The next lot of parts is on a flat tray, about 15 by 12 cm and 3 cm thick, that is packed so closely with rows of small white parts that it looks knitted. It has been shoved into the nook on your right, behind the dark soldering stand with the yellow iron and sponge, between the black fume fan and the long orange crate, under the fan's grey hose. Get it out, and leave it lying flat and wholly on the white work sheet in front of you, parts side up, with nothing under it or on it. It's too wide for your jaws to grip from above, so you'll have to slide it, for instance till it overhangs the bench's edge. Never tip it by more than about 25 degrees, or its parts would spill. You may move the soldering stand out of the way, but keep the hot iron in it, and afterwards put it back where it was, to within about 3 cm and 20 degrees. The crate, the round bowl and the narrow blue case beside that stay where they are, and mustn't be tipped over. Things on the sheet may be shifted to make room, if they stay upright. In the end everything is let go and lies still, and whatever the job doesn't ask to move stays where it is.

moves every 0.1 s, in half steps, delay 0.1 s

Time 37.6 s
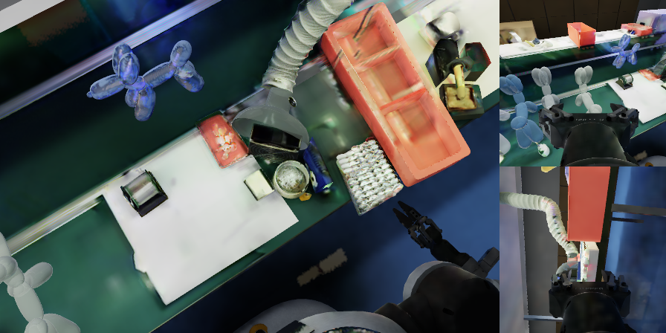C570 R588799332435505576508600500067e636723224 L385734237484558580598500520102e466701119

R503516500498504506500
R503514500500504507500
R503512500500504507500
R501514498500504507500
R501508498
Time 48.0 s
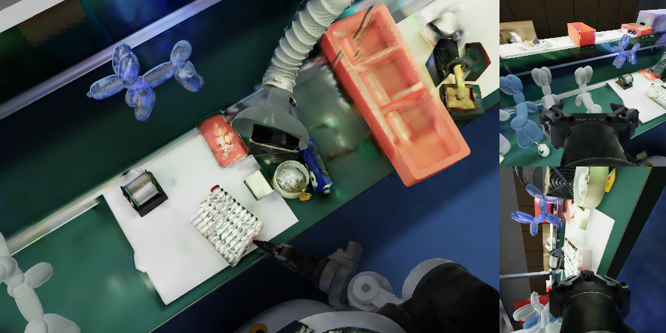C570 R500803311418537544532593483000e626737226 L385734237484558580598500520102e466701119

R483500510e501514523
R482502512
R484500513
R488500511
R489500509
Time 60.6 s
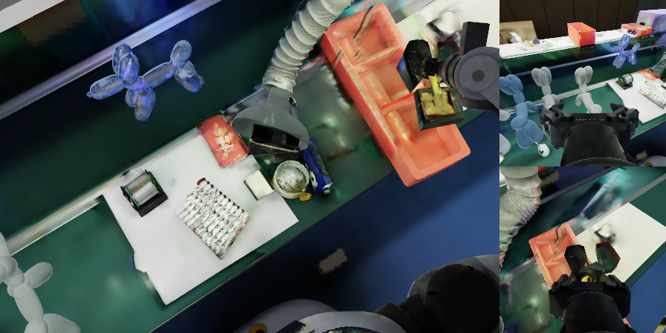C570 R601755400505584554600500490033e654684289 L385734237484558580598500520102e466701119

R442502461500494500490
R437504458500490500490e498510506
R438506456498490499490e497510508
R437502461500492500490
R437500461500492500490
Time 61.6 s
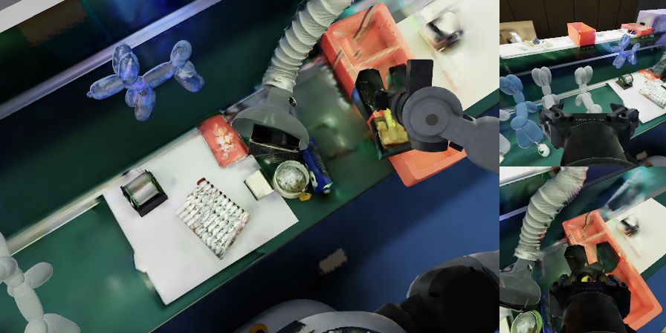C570 R572754382500584555600500500033e651684296 L385734237484558580598500520102e466701119

R439504457497490500490
R446504459498492499490
R464504472498494499490
R470506477
R472504478501496498490
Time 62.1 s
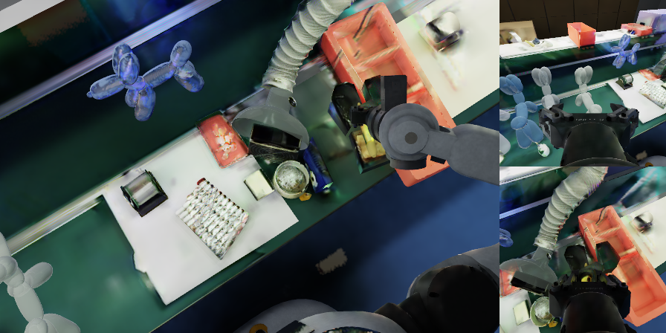C570 R560754374497584554600500505033e648684303 L385734237484558580598500520102e466701119

R467504474500492500490
R476504478
R483510486
R486516488
R491516489
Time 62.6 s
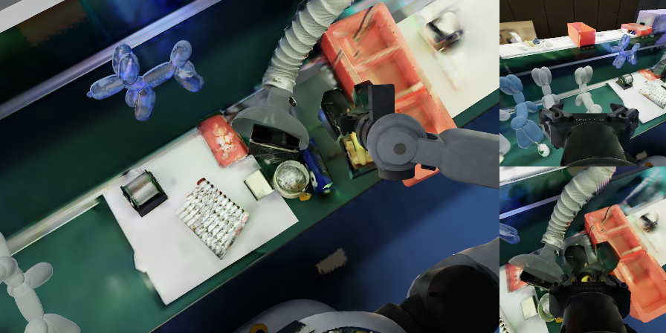C570 R554755370495584555600501507033e646683307 L385734237484558580598500520102e466701119

R492514490
R492512490
R492512490498496499490
R492512490
R495510494
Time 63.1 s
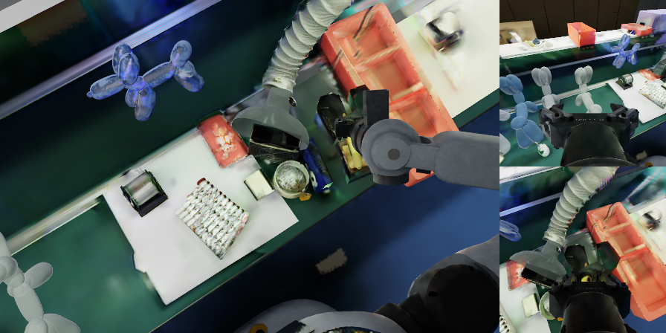C570 R552757369495584554600501508033e645683309 L385734237484558580598500520102e466701119

R498506496
R500504497
R500502497
R501502498
R501504498
R501502498
R501502498
hold
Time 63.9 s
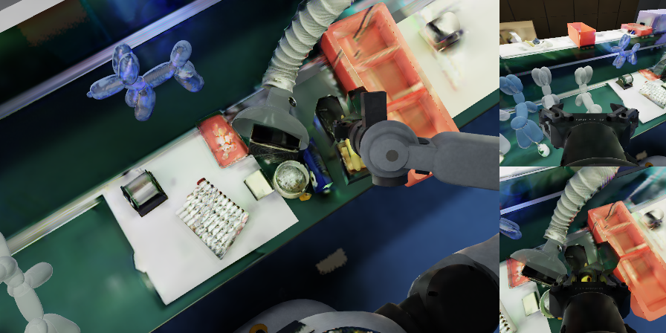C570 R551758368495584554600500509033e644683310 L385734237484558580598500520102e466701119

hold
R501506498
R500510500
R500512500
R500512500
R500514500
R500514500
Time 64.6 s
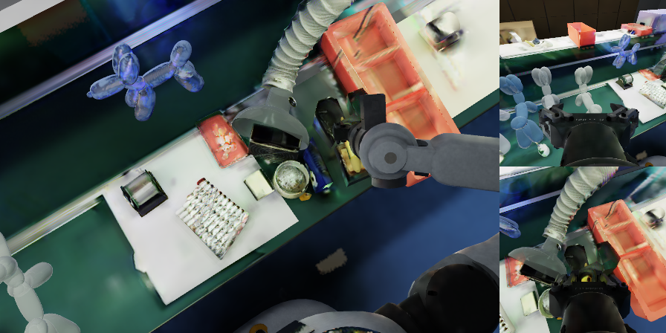C570 R551761368495584554600500509033e644683310 L385734237484558580598500520102e466701119

R500512500
R500512500
R499512502
R499508502
R499508502
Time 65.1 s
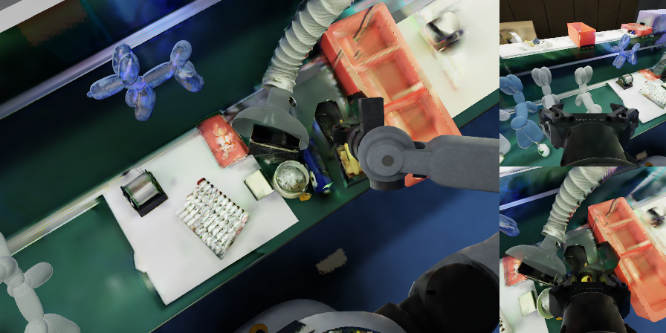C570 R551764368495584554600500509033e644683311 L385734237484558580598500520102e466701119

R500510500
R500514500
R500514500
R500512500
R500512500
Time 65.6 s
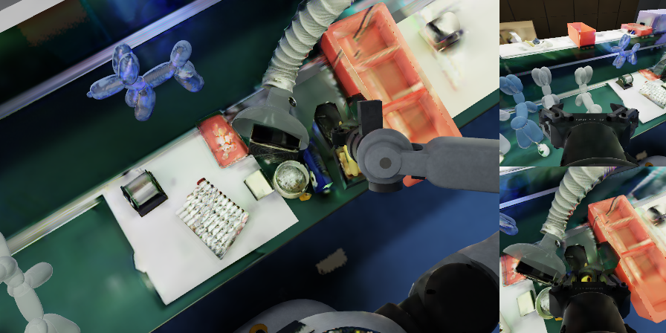C570 R551766368495584554600500509033e643683312 L385734237484558580598500520102e466701119

R499512502
R499514502
R499514502
R500508500
R500508500
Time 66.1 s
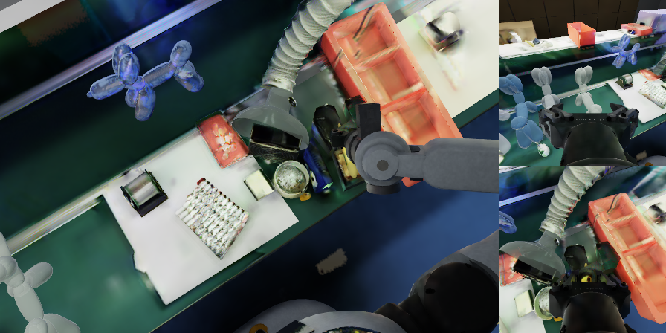C570 R551769368495584554600500509033e643683313 L385734237484558580598500520102e466701119

R499510502
R500512500
R500512500
R500514500
R500514500
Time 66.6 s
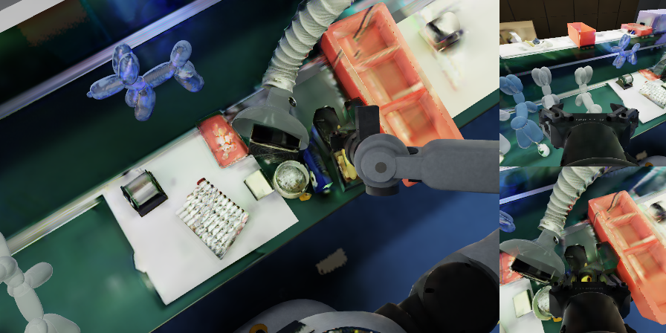C570 R551772368495584554600500509033e642683313 L385734237484558580598500520102e466701119

R500512500
R499512502
R499512502e492492511
R500508500e494490508
R499504504
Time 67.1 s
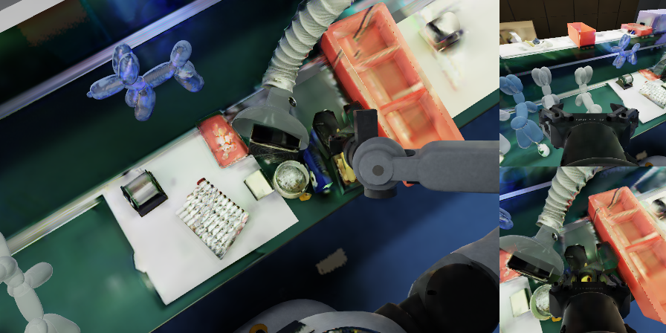C570 R552776367495584553600500509033e641683315 L385734237484558580598500520102e466701119

R497506505
R499510504
R499510502
R500512500
R499514502
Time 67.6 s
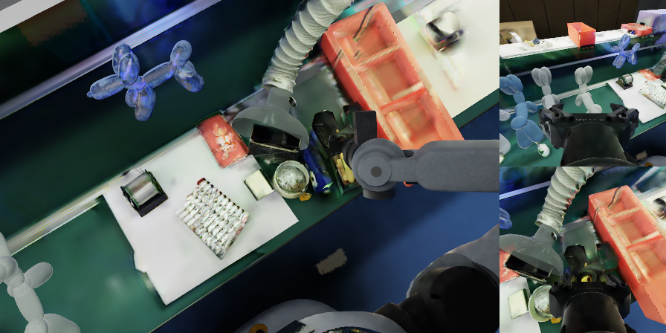C570 R551778368495584554600500509033e640682316 L385734237484558580598500520102e466701119

R499514502
R502512501
R500512500
R499508502
R499504502500500500525
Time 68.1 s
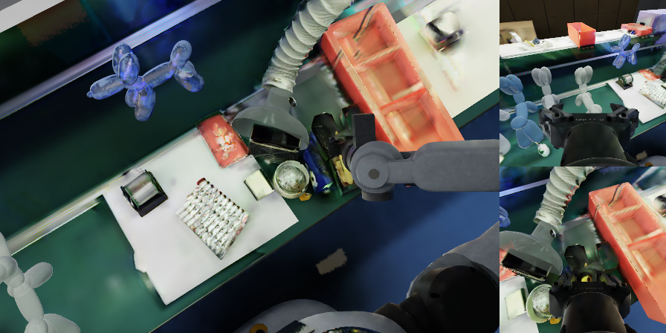C570 R551781368495584554600500509033e639682317 L385734237484558580598500520102e466701119

R499500502500500500525
R500500500500500500521
R501502498500500500506
hold
hold
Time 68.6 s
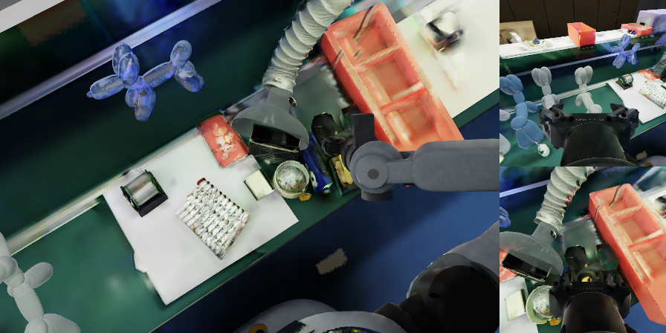C570 R551780368495584554600500510056e640682317 L385734237484558580598500520102e466701119

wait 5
R502480487
R502458472
R497444469
R496442470
R511440488
